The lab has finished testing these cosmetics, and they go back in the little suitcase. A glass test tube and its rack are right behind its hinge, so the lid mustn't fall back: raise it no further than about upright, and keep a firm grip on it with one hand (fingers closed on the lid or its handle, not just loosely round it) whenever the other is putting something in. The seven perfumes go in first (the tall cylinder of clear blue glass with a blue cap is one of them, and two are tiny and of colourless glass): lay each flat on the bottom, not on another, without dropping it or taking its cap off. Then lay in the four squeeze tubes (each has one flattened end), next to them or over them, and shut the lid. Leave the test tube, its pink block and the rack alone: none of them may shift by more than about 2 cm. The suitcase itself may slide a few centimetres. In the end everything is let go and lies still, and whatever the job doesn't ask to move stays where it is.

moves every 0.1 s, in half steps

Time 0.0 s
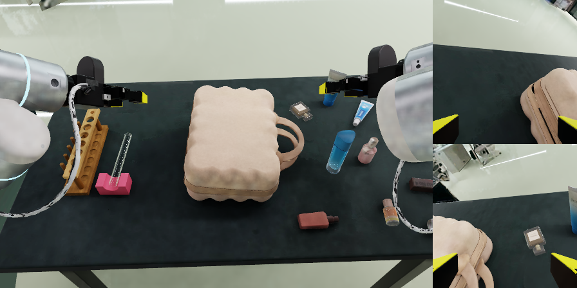C550 R569632403448562558585541533085e563556309 L442634400552566555586459468085e355549275

R506492508503506500500 L506496498498500501460
R514484515507512499500 L509494495500498503460
R515478516508514501500 L512488496501498504469
R513480513508514501500 L514486495500500503488
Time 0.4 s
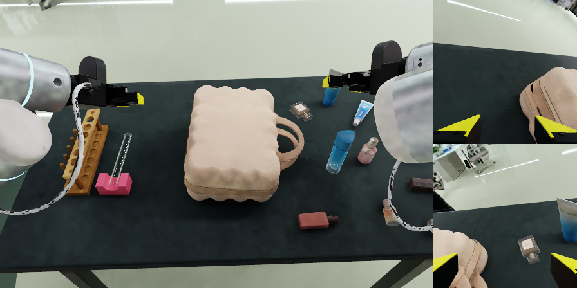C550 R571629405451560564587540529085e562555308 L443634400550567555586460470045e357548275

R510482513507512499500 L512486496
R511484511507512499500 L512486496501498504500
R514480515507516499500 L512488496
R514480515506516501500 L515484496501500504500
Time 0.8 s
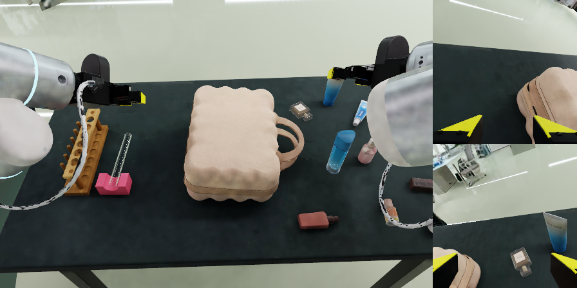C550 R575625409459556572590538521085e558554306 L446632398548568555588461471042e360544274

R511478514506516501500 L515484496501500504500
R510482510506512501500 L512488496
R509484508506512501500 L513488497500498503500
R514482512506516501500 L514488495498498504500
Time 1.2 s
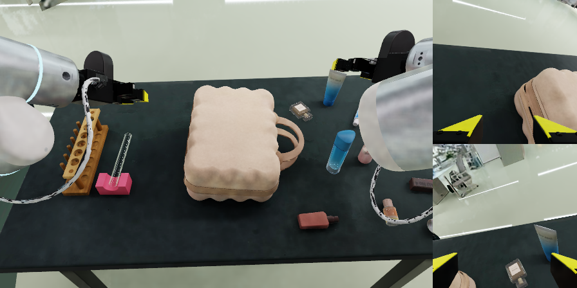C550 R578621412466552578591539513085e555553304 L448630397546569555589463472042e362541273

R513480513506518501500 L516486495
R513478513506518501500 L519482495501500504500
R505488506503510500500 L512490496
R508486507503512500500 L512488496501500504500
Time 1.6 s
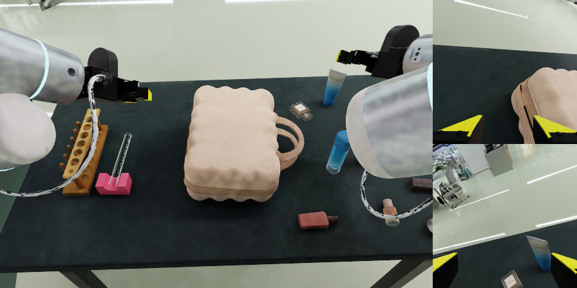C550 R580618414475550583592539505085e551553302 L450628396544571555590465473042e365538273

R516482511503518500500 L514488495498498504500
R516478511503520500500 L518484494
R509480508503516500500 L518482497501500504500
R515476509502524503500 L522482493501498507500
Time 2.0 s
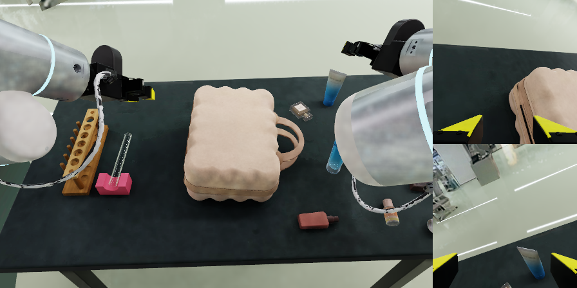C550 R584615417487549586591540491085e548551298 L452626395542572555591466476042e368535271

R523472510501534504500 L527478489501498507500
R518468507498534504500 L536470487501500507500
R514466502495534506500 L536468487499498508500
R510468497493528508500 L533468490502498509500
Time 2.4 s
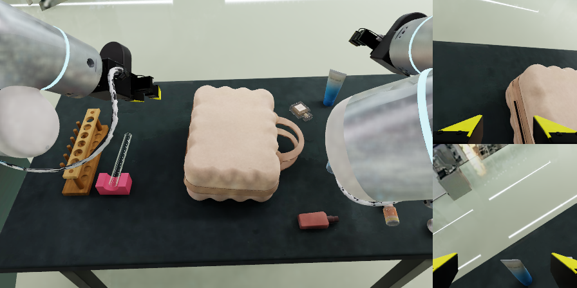C550 R590612418507552585584543467085e544545290 L457623392537575555593470479042e373530269

R507466492495524509500 L532466493503500508500
R508470494495520509500 L527476492501500504500
R504468489490522510500 L527476492499498506500
R503472488485522514500 L527476489499498508500
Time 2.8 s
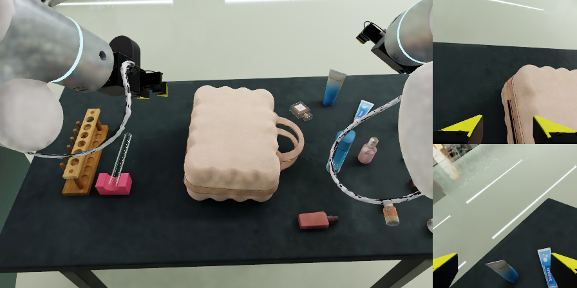C550 R594612416520559578576541449085e550534282 L461620390534577554594472481042e377527267

R489452496497512515500 L524476494502500506500
R491438507502510519500 L525474493502500506500
R489460493495508516500e730440425 L514488495
R460478468483512531500e707468431 L521480494501500504500
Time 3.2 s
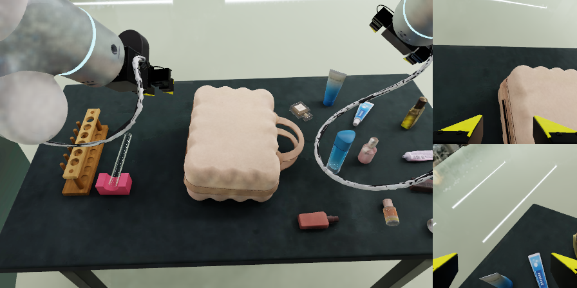C550 R600606415529565570565540436085e592515266 L465616388530578554595476482042e381524265

R451472462479516532500 L525478490499498506500
R449460466480516530500 L531472488499498508500
R456454476484510525500 L533468490501498507500
R468456482488508520500 L529470492
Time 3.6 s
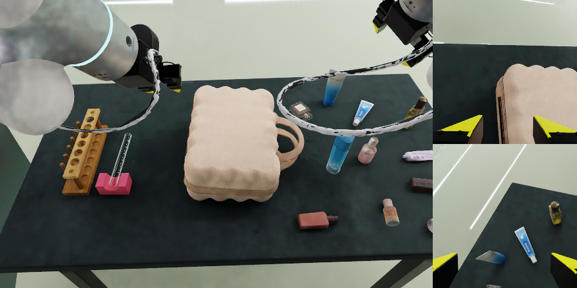C550 R596603408526578556551539423085e612514259 L469613386526580554597479485042e384521263

R479462483488510517500 L527476492501500504500
R485474491492506509500 L514488495
R485472494493504508500 L515486496501500504500
R492478483489508511500 L514488495499498506500
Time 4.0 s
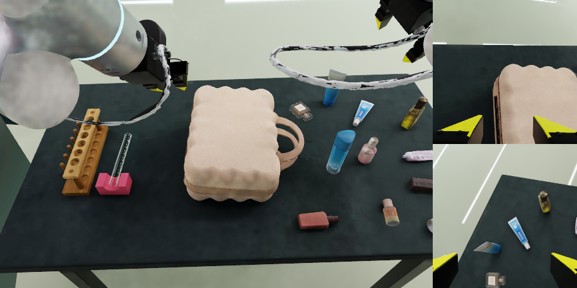C550 R594599405523585548543535417085e616515258 L472610385523581553597482485042e387520261

R494472482485510514500 L519482492
R493472491490506510500 L519482495502498503500
R491472492493506511500 L516486495501498504500
R495478484489506511500 L515486493
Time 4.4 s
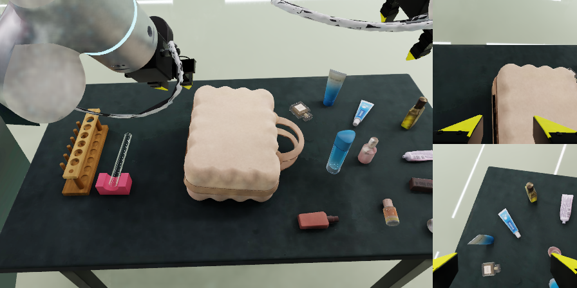C550 R593595400518591537534529411085e618515257 L476608383520582553598484487042e390518260

R495474484487508513500 L518482494501498504500
R494472489489508511500 L515486496
R495474491490504510500 L518486497501500504500
R495478491492504509500 L514490495
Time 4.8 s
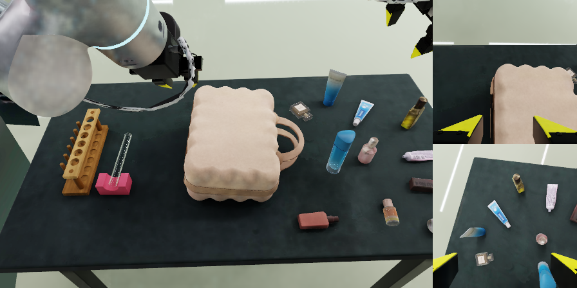C550 R592592397514595528529523407085e618516257 L478606382518583553598486488042e392517259

R495482491493506508500 L512488496500500503500
R498482491493504508500 L510490497
R498484491493504508500 L509490498500498503500
R498486494493504508500 L510492497
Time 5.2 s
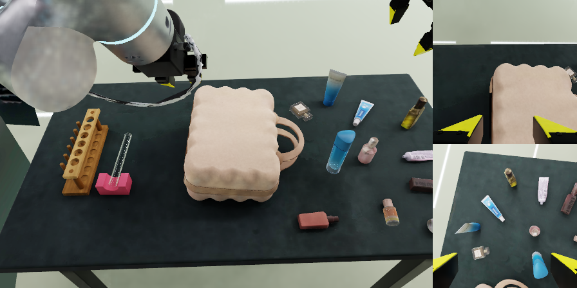C550 R592589394509597522524519405085e619516258 L480604381516583553599488489042e393516258

R499490496496502505500 L509492498
R500490497497502502500 L506494498
R497492492495502504500 L504494499500498503500
R496490495496502505500 L504494499
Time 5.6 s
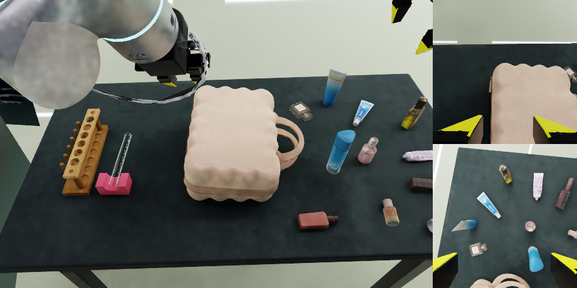C550 R592588393507598519522517404085e619516258 L481604381515584553599489490042e394516258

R499492496496502505500 L507492499
R501494494495502504500 L504496499
R499492496495502504500 L504496499
R499492496495502504500 L504496499
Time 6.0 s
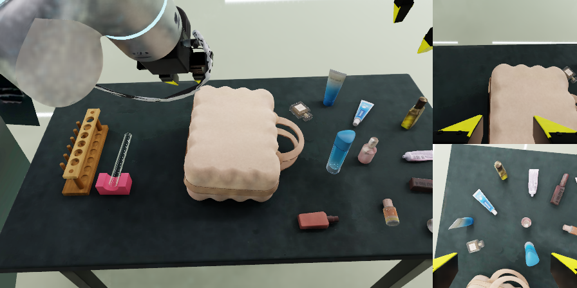C550 R591586391504599515520514403085e619516258 L482603380514584553599489490042e395516258

R498492497 L504496499500498503500
R498494497498502504500 L504496499
R498494494495502504500 L507494499
R501492494495502504500 L504496499
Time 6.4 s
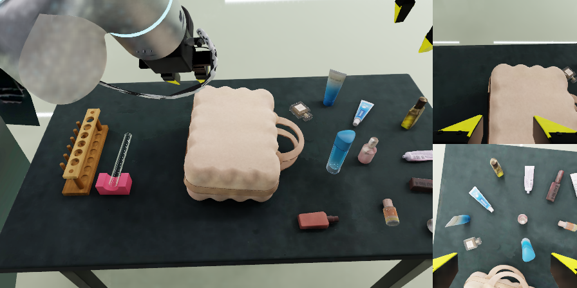C550 R591585390502599512518511402085e618516259 L483602380513584553599490491042e396515257

R500492497496502505500 L503496498
R498494497 L503496498
R499496498 L503496500
hold
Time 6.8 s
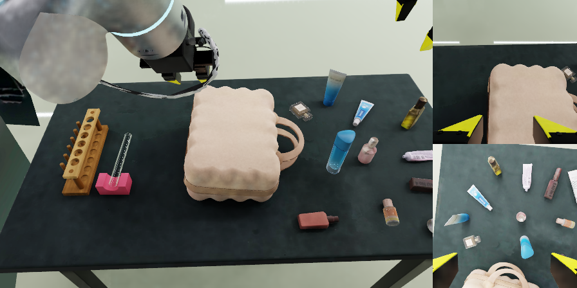C550 R591584389500599511517510402085e618516259 L483601380513584553599490491042e397515258

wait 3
L518504504500500503500e516500511
L564522511498500507500e552504541
L632546517497500512500e598514578
L692582513494502515500e640532609
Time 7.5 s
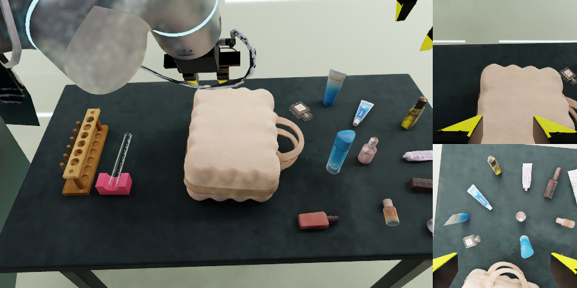C550 R591584389500599511517510402085e619516259 L497605382507585552600495495042e408517266

L736616497493506513500e666556627
L743640481490504510500e671578626
L726652462485504507500e660592611
L687638457486502501500e630590586
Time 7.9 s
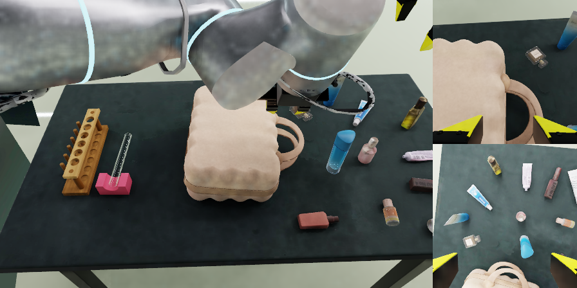C550 R591584389500599511517510402085e619516259 L534624380502588548600500495042e433527284

L623600466490500500500e586568555
L557554482494502502500e539536528
L518520497
L501502504
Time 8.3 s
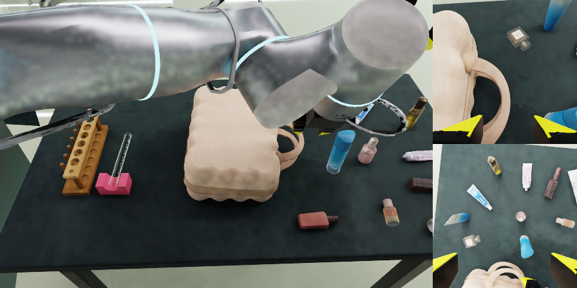C550 R591584389500599511517510402085e619516259 L549636375502590544600500495042e444536291

L498500504
hold
hold
L497528512
L497556525500498500500
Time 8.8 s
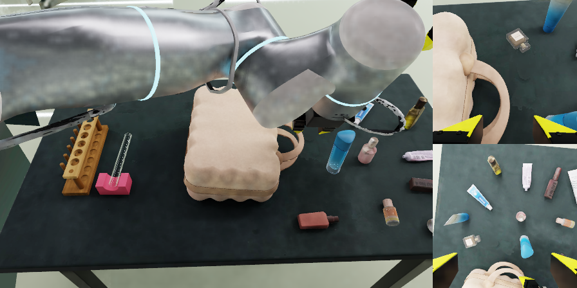C550 R591584389500599511517510402085e619516259 L550638377503589545600500495042e445537292

L494566525
L492566522
L496554521
L498546520
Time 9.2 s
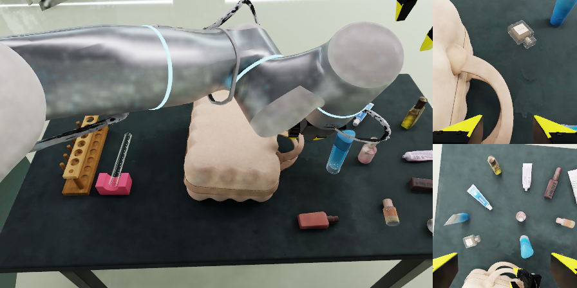C550 R591584389500599511517510402085e619516259 L549648381502590544600500495042e447542296

L497536515
L497530512
L499524511
L499522511
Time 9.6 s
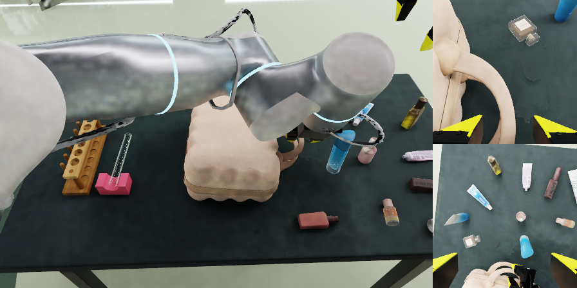C550 R591584389500599511517510402085e619516259 L549653383502590544600500496042e448545299

L499518508
L498516507
L498514507500498500493
L498514507500498500493
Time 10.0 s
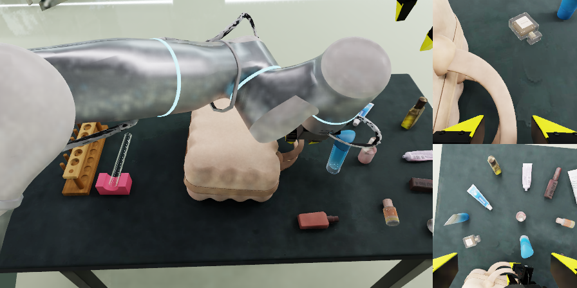C550 R591584389500599511517510402085e619516259 L549655384502590544600500496039e449547299

L498512507
L499512506
L498508504
L497504502
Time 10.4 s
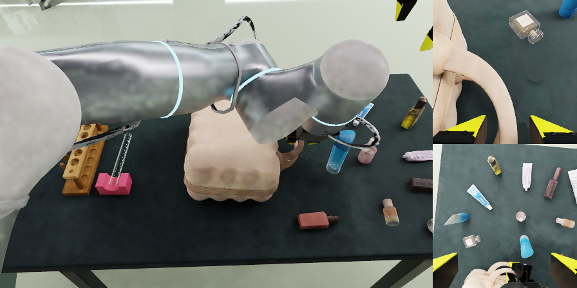C550 R591584389500599511517510402085e619516259 L549657385501590544600500496035e450548300

hold
hold
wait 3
L500502500500500500465
L500502500500500500466
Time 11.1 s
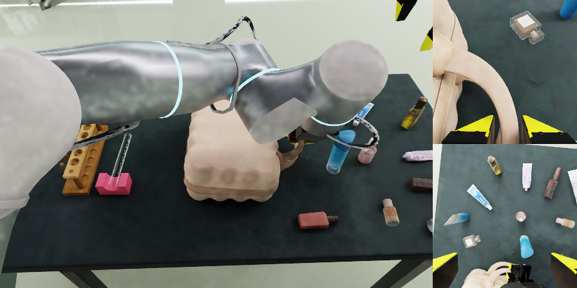C550 R591584389500599511517510402085e619516259 L549657385501590544600500497022e449548300

L500500500500500500479
L500500500500500500487
L500500500500500500487
L500500500500500500487
L500500500500502497490
hold
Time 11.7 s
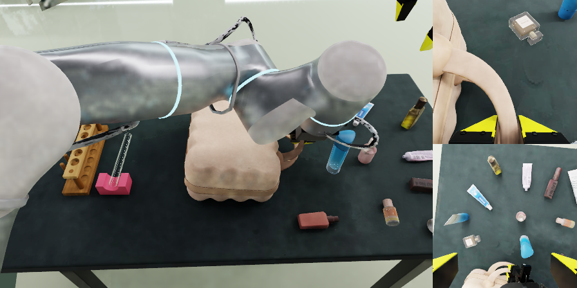C550 R591584389500599511517510402085e619516259 L549657385502590544600499496014e449548300

L499502498498502501490
L502500499
L504498499
L503496498500504497490
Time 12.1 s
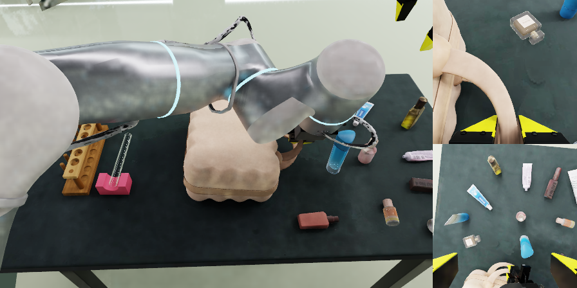C550 R591584389500599511517510402085e619516259 L549657386502590544600500495014e449548301

L503498498
hold
hold
hold
L500478500499500493490
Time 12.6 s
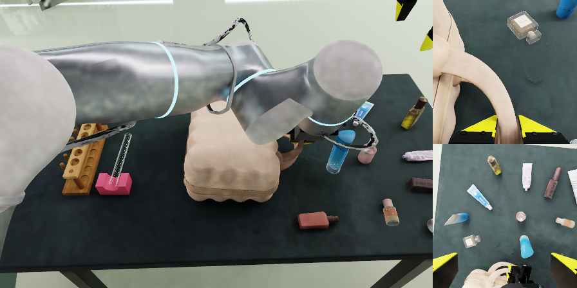C550 R591584389500599511517510402085e619516259 L549657385504590544600498494014e447547301

L498458501499500486490
L491420505499500473490
L482394506499500463490
L466386509498498458490
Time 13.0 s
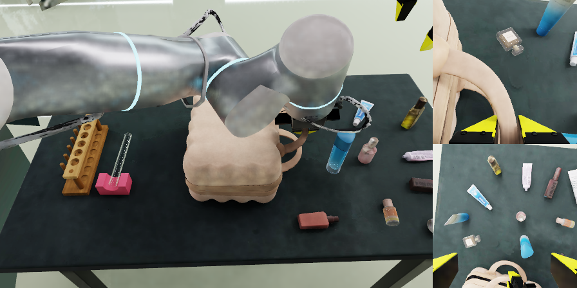C550 R591584389500599511517510402085e619516259 L550645384519588543598483492014e437544301

L456388512497496460490
L445398510498496461490
L440402511498496461490
L432408510496498462490
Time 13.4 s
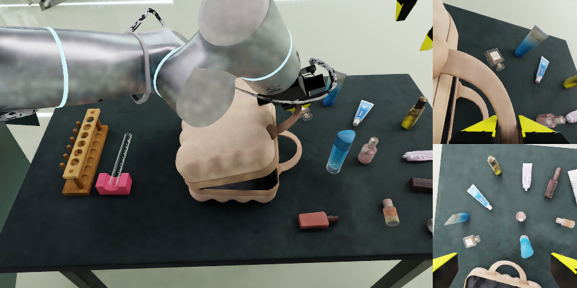C550 R591584389500599511517510402085e619516259 L543623385545579542588454493014e413541300

L427410511496498462490
L421416513498496461490
L416422512495496461490
L410430511495498461490
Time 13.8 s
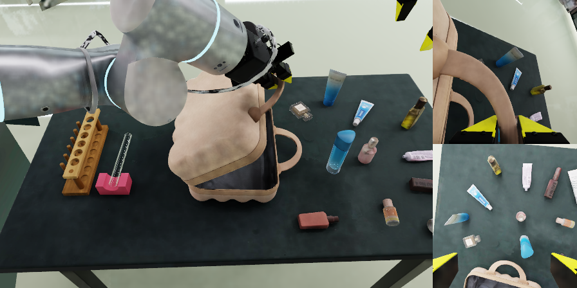C550 R591584389500599511517510402085e619516259 L533608385562567540576435493014e394544299

L406434512495498461490
L400444512495496461490
L397450511493496462490
L403462509493498465490
